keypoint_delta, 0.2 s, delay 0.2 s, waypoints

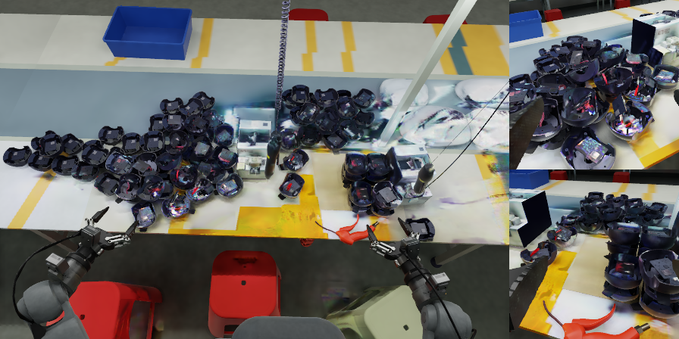R 384 927 347, -23 26 94, 97 1 23, 100. L -392 927 371, 39 29 88, 91 0 -41, 100. Camera 1148, 0 87 49, 100 0 0

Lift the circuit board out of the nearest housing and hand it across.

L524509515
